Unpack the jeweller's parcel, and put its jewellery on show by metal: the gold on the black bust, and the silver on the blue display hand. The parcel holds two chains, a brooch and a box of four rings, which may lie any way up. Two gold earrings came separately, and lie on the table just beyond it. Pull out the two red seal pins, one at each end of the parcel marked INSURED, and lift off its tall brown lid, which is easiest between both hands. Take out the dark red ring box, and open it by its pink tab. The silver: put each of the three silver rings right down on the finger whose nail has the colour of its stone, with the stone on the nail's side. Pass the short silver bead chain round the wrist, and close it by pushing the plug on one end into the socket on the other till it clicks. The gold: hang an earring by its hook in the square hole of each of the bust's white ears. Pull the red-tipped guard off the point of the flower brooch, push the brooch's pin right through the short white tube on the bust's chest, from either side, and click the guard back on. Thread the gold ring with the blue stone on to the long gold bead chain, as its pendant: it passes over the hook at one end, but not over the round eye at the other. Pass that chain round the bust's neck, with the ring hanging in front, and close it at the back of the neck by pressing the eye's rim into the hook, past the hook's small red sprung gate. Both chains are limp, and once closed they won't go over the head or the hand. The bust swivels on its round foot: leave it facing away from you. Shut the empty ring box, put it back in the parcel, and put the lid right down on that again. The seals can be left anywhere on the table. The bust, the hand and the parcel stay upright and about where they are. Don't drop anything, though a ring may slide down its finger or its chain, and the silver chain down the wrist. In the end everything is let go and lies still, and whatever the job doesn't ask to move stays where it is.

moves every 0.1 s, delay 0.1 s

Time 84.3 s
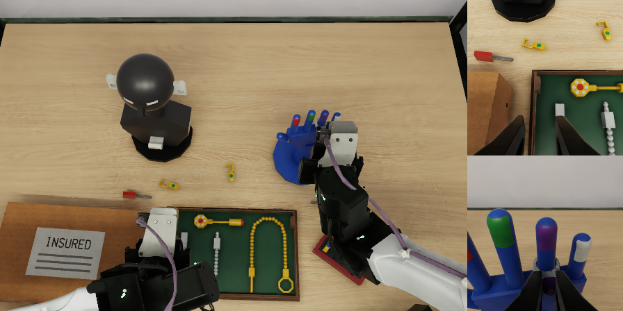C566 R544675344500524597600498501011 L473690298502570571600501496025

R501500500500500499510
R499495501
R499492502
R499492503
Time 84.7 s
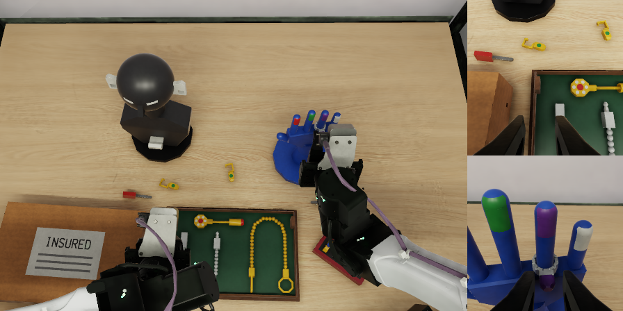C566 R544677343500526596600497501022 L473690298502570571600501496025

R503492488501501500500
R506492473499501498500
R509492468
R512500468492497495500
R514512473485494493500
R514525474478490489500
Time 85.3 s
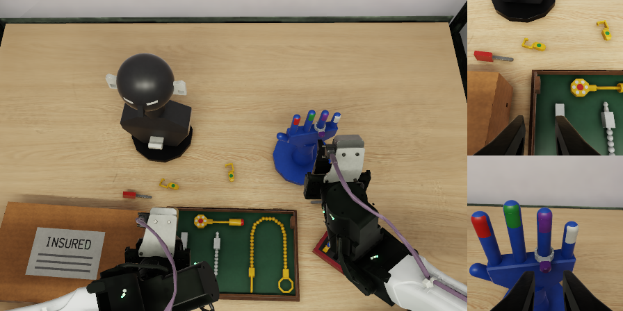C566 R545672334496527596600495505022 L473690298502570571600501496025

R512529472474487488500
R510529472473485488500
R507526472473483488500
R506523471473482489500
